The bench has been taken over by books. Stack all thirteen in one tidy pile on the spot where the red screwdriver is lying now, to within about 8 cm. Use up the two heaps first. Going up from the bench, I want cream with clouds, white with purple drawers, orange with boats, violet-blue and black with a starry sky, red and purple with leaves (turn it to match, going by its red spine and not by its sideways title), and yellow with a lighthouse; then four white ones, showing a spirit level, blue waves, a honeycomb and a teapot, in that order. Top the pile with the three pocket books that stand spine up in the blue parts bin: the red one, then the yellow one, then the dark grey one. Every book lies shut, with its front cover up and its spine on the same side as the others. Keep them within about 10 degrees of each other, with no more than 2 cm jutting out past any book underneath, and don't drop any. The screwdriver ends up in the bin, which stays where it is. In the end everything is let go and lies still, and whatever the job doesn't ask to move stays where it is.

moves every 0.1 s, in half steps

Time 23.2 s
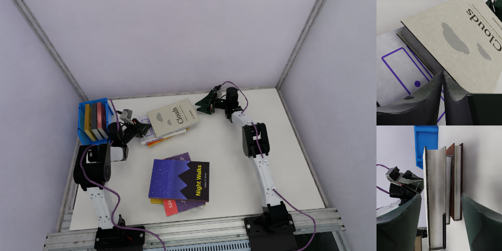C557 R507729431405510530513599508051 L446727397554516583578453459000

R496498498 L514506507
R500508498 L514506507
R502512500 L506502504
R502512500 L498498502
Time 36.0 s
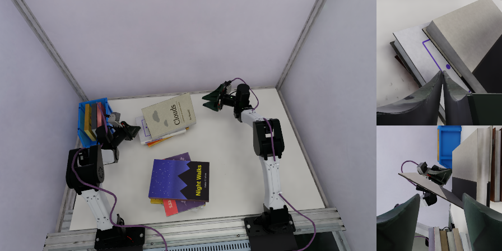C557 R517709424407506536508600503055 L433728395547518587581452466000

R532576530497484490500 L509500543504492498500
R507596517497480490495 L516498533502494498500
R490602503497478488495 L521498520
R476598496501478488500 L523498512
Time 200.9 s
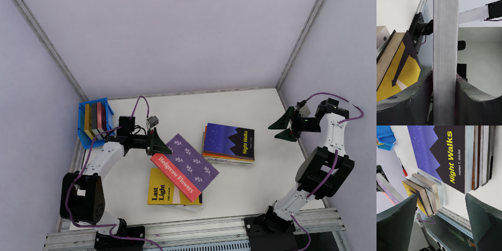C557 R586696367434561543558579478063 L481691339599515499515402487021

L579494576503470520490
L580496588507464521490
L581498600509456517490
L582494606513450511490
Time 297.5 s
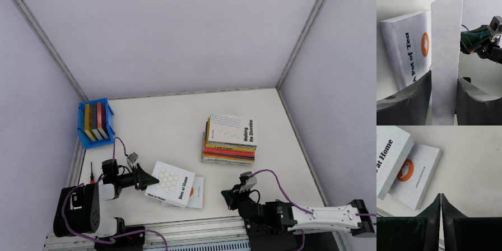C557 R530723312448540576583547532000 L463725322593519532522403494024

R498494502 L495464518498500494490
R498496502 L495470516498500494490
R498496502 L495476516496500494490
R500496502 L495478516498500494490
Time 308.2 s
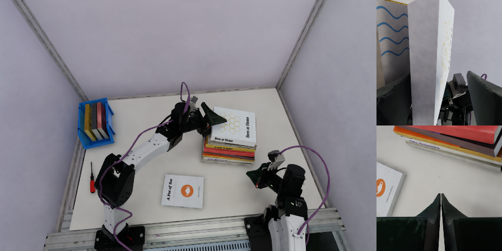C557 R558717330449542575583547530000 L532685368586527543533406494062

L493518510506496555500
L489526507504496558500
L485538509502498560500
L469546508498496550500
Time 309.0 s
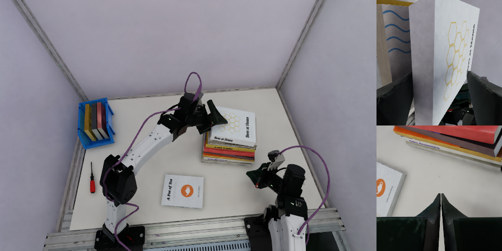C557 R558717330449542575583547530000 L530687369575550543559420490062

L435510509499498510500
L435500505499498508500
L433498505499498508500
L438486501499500508500
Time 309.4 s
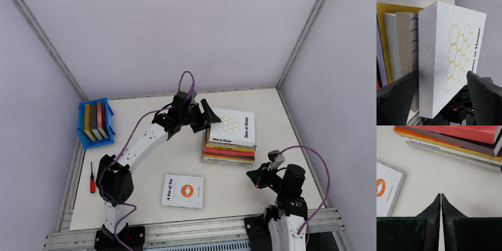C557 R558717330449542575583547530000 L524688371574550545560420491062

L442470498497500508500
L446458494498500506500
L451448490498502506500
L461452487
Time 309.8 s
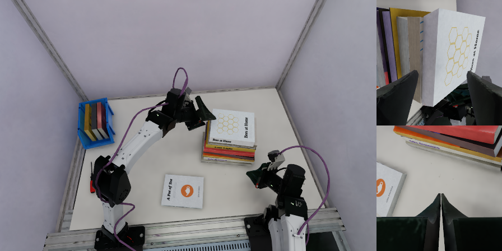C557 R558717330449542575583547530000 L519684373573551545560421491062

L469462486
L475476484498502506500
L477486486496502506500
L479488488498502506500
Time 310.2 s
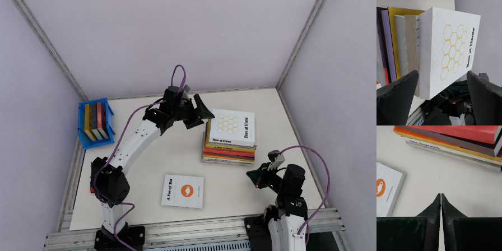C557 R558717330449542575583547530000 L517682372573551545561421491062

L481488491
L484492493
L492496493
hold
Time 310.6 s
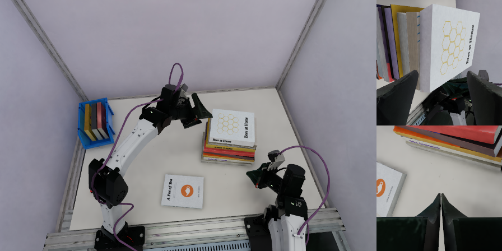C557 R558717330449542575583547530000 L515680371573552545562422490062

L500506498
L502506500
L502504502
L502504502
L502504502
L502504502
L502504502
L502504502
hold
R487500487491492509514 L483504485508512503500
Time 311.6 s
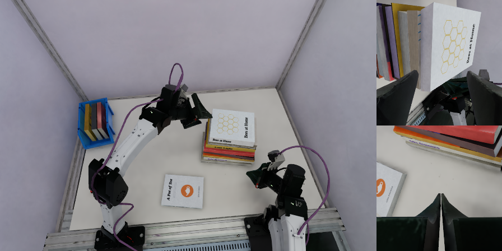C557 R558717330449542575583547530000 L515680371573552544562422490062

R476500474483482517510 L464506469516524507500
R456506465474474522524 L445520452523534510500
R445504460472468524513 L436528443527538510500
R450492468483474517511 L451526450524532508500
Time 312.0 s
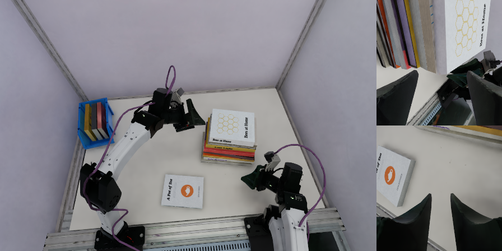C557 R554721326438548563575559529024 L506683365576553539563426477062

R446488470485474517516 L459532453526534506494
R446488470483476519516 L461542453528536506494
R450490474483480517512 L461546455524532506500
R450492474481480519516 L455548455526534506500
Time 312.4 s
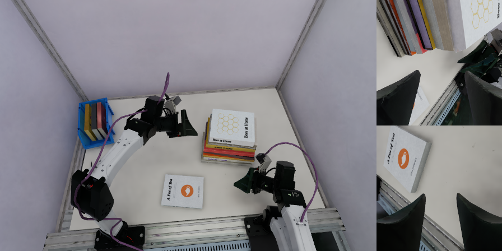C557 R546723320429550549568567530042 L500688358579552532561431461057

R448494476481482519515 L455544455528536504500
R451494478483482519511 L459544455526534504500
R448500476479482518513 L455548451526534504495
R448500476476482520512 L454552448528536504495
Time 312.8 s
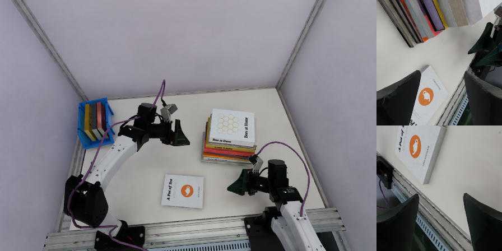C557 R539724316421550536560575527062 L492695352582551527556438445054

R451498478481482519509 L458550449524534502500
R451494478480482521510 L456552447526534502500
R449492480480482521509 L456554445528536504500
R453490481482482521507 L462550447524534504500
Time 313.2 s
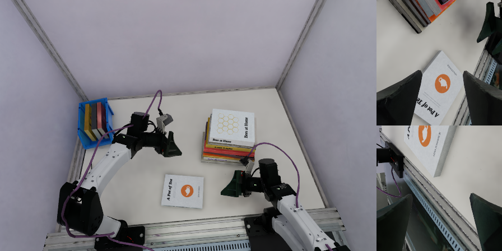C557 R533726312415549521553582521075 L485702345584550522549447431052

R451490480482480521507 L460552443524536504495
R451490480482478523507 L457558435524536506495
R455488483486480521505 L459558435516532505500
R455492483482478523500 L457560429516534505500
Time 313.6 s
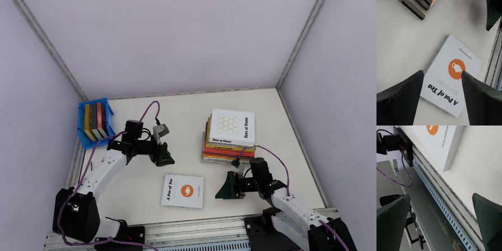C557 R527729308411546507547587513081 L478708340585550517540460418048

R455492483482476523500 L457560427520538505500
R459488487486478521500 L465556431514532505500
R463494487485476519500 L463558423514534505500
R465498489481474519500 L464558421516536505500
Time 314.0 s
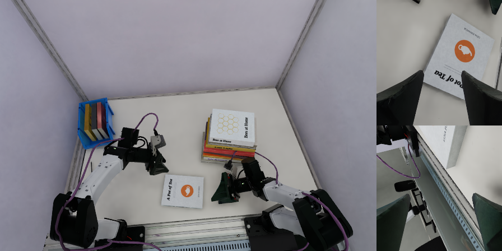C557 R522733305410542492542591504081 L472714333585552512529473408048

R470492496489478519500 L469552428512532503500
R476492504497484518500 L467558423512534505500
R481490511511490519500 L468560419516536503500
R483488511513492515500 L473552426508530503500
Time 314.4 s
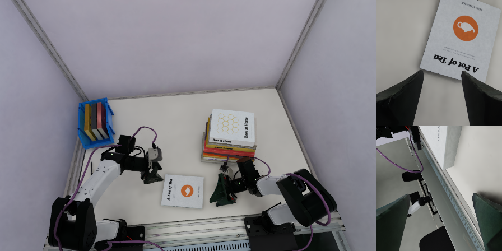C557 R520736304409539485539592499081 L467721326584554507517486402048

R489500507509494509500 L474558422510532503500
R494506504508498503500 L476560422514534501500
R496506504506498500500 L481554428508528501500
R500518504506502494500 L483564433506528500500
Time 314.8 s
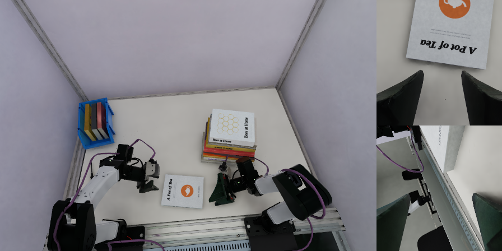C557 R519736305408537484537593501081 L463729319583556501503498400048

R504530504505506486500 L488568441508530499500
R502520502505504490500 L490578449502522498500
R500508500504500496500 L495580458496514498500
R500508500506500496500 L500568472494508498500
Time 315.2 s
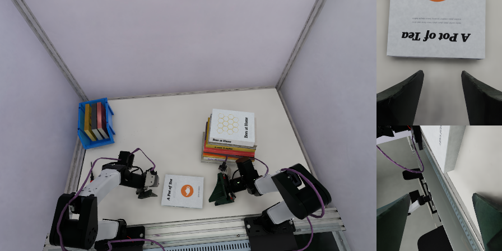C557 R519736305408536484536593501081 L461738315582557496493504400048

R500510500506500496500 L504558478494504498500
R500510502506500494500 L505544480492502497500
R500510502506500494500 L506534476488502497500
R500510502506500494500 L510522475486500497500
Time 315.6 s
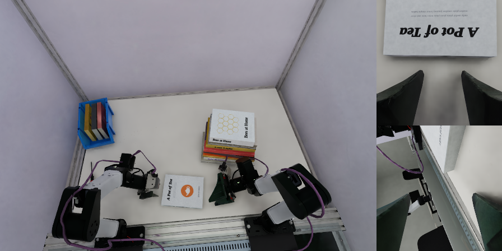C557 R519736305408536484536593501081 L462743317582557498492508401048

R500510502506500494500 L516516469484500499500
R500510502506500496500 L523512464482500499500
R500508500 L527508460480500499500
R500508500 L533506464482496499500
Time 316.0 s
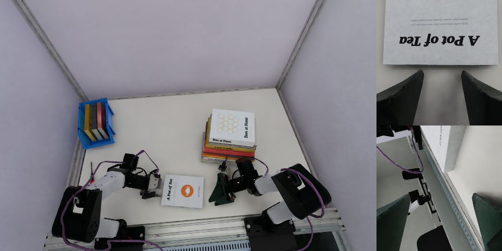C557 R519736305408536484536593501081 L465743316583556497491508401048

R500508500 L539504465482494499500
R502508502 L545508467482492501500
R502508502 L544512469482490501500
R502508502 L530514476482490503500
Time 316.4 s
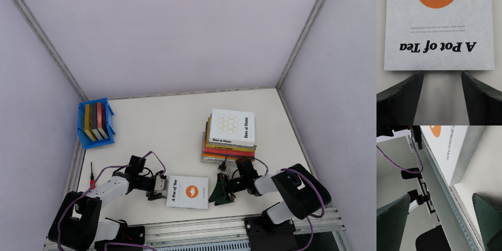C557 R519736305408536483536593502081 L472741314584555497492508401048

R502508502 L524516480482488503500
R502508502 L521518482484488505500
R502508502 L522518480486490505500
R502508502 L516518479488492503500
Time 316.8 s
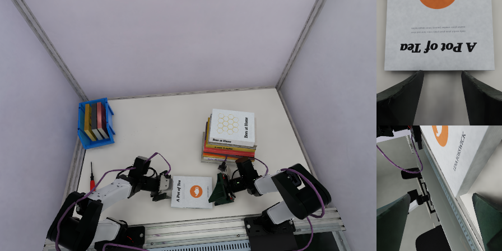C557 R519736305408536483536593502081 L477741314584554499495506400048

R502508502 L505518480488492505500
R502508502 L497518482488494505500
R502508502 L489518483490490505500
R502508502 L483518483490488503500
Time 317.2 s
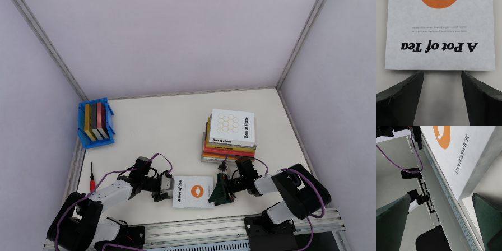C557 R519736305408536483536593502081 L477741314584554501497505400048

R502508502 L479518480492486503500
R502508502 L475520482490484505500
R502508502 L473520484490480505500
R502508502 L475522486490480505500
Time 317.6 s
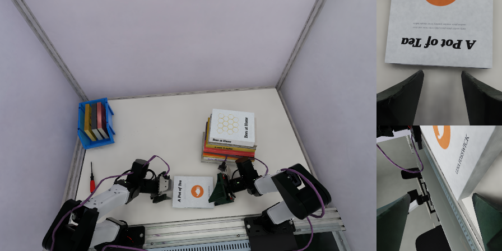C557 R519736305408536483536593502081 L476741313584553506503507400048

R502508502 L479522486489486507500
R502508502 L485522487487490507500
R502508502 L487524487487492507500
R502508502 L489524485488494505500
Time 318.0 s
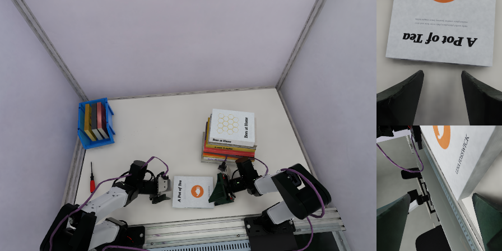C557 R519736305408536483536593502081 L475741313584553509506507400048

R502508502 L489524485488494505500
R502508502 L489522485490496505500
R502508502 L493518489492496505500
R502508502 L494512494494498504500
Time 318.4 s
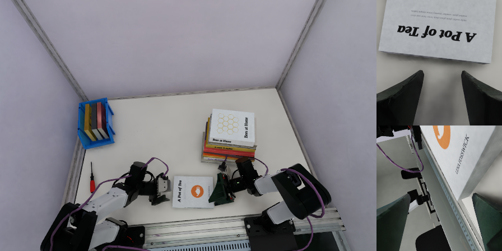C557 R519736305408536483536593502081 L474743312583555509508503400048

R502508502 L496506494
R502508502 L498502496
R502508502
R502508502
R502508502
R502508502 L509500491498498500500
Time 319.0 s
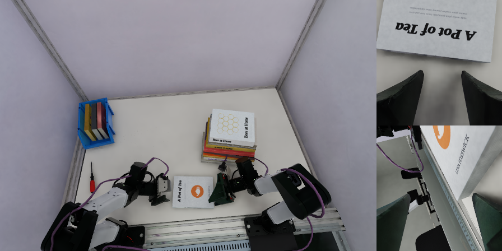C557 R519736305408536483536593502081 L473743312582556508509502400048

R502508502 L519502483
R502508502 L525504486
R502508502 L530502496
R502508502 L524502504
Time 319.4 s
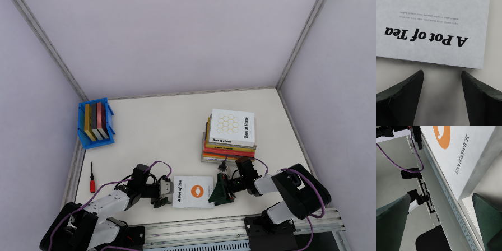C557 R519736305408536483536593502081 L476744309582556508509501400048

R502508502 L520502505
R502508502 L516500505504498498500
R502508502 L516496503504498496500
R500508502 L520486503507502490500
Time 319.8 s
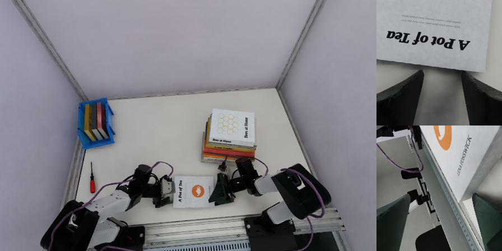C557 R519736305408536483536593502081 L477744310583556509510501401048

R500508502 L528478506509506487500
R500508502 L536466507511510481500
R498508502 L546454507514514475500
R498508502 L553444510516518471500
R498508502 L561432510518520467500
R498508502 L558422504512518467500
R498508502 L552412498508516467500
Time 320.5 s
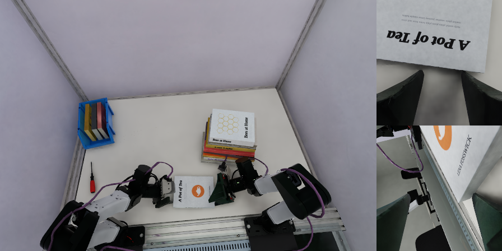C557 R519736305408536483536593502081 L477744310583556509511501401048

R498508502 L550406498494508469500
R498508502 L546404495482500473500
R498508502 L546404499472494474500
R498508502 L546406501468490476500
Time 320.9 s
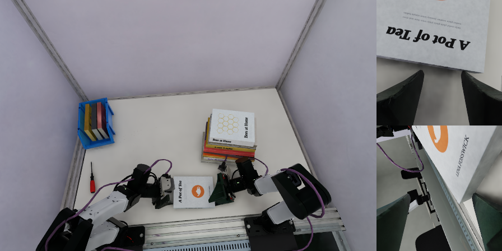C557 R519736305408536483536593502081 L477741308582556509518488402048

R498508502 L548404505466486475500
R498508502 L549400510468484476500
R498508502 L553400514468490474500
R498508502 L555400516468494470500
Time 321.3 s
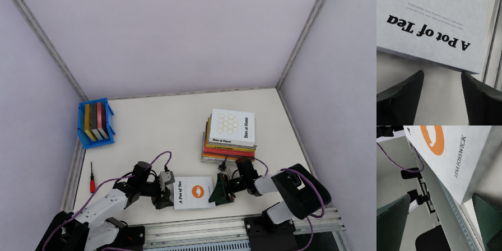C557 R519736305408536483536593502081 L477737305580559506531467411047

R498508502 L553410518473506464500
R498508502 L551420516473516456500
R498508502 L549430514475524452500
R498508502 L547434513477530452500
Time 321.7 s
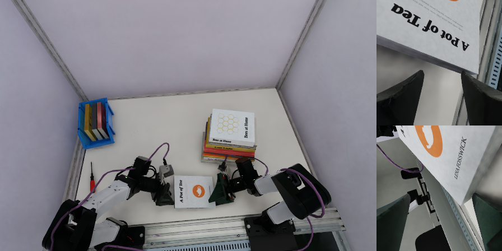C557 R519736305408536483536593502081 L478735305584554495531446422047

R498508502 L547434513483536453500
R498508502 L547434511488540451500
R498508502 L545436511490540449500
R498508502 L541440509490538449500
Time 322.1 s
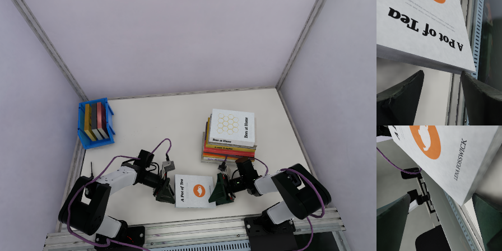C557 R519736305408536483536593502081 L481732305588541476514430430047

R498508502 L539442509492532451500
R500508502 L535446511491528453500
R500508502 L535454517501522456500
R500508502 L533460520505518460500
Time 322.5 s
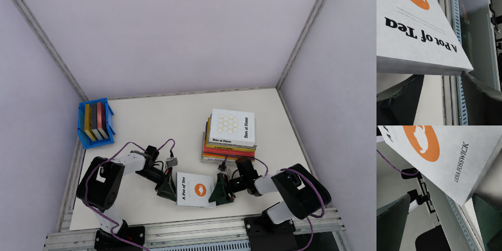C557 R519736305408536483536593502081 L483730306588527462497422437047

R500508502 L531466518511512463500
R500508502 L525472518514508471500
R500508502 L521476518518504475500
R502508502 L521476516514502479500
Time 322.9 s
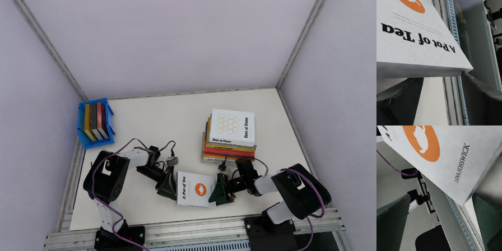C557 R519736305408536483536593503081 L484729307588523459490424436047

R502508502 L519476515509500483500
R502508502 L519472513505500484515
R502508502 L519470513505500484515
R502508502 L519470513505500484511
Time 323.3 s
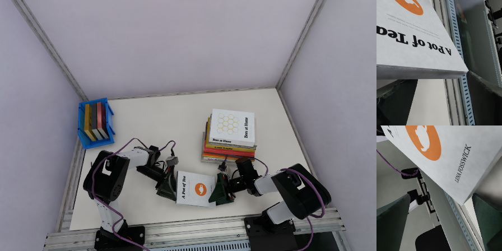C557 R519736305408536483536593503081 L484729307588523459489425435062

R502508502 L517470511503500486500
R502508502 L517470509503500486500
R502508502 L517470509501500486500
R502508502 L515472509501500486500
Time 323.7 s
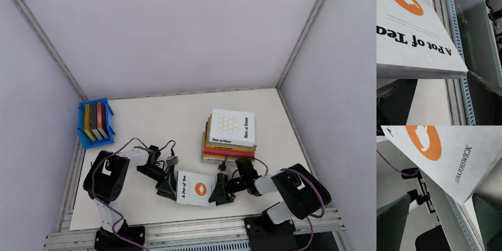C557 R519736305408536483536593503081 L484729308588523459489425434062

R502508502 L515472509501500486500
R502508502 L516474505501500488500
R502508502 L512480499497498490500
R502508502 L508488497496500494500
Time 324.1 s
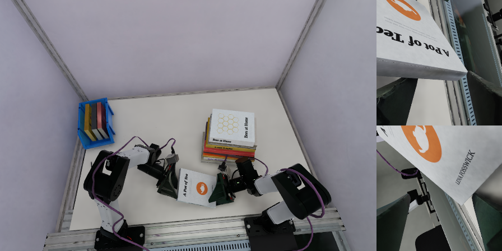C557 R519736305408536483536593503081 L486727309589519459485427433062

R502508502 L504492496
R502508502 L500496498
R502508502
R502508502
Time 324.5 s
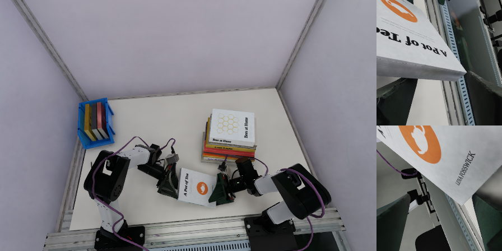C557 R519736305408536483536593503081 L486725308590517459484426434062

R502508502
R502508502
R502508502 L508486501495490508512
R502508502 L516470497491482511512
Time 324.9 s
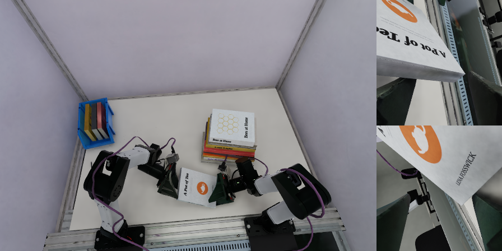C557 R519736305408536483536593503081 L486725308590518460487424436069

R502508502 L520468497487472517515
R502508502 L524470506486468521507
R502508502 L524490524482460525500
R502508502 L526508534480454531500
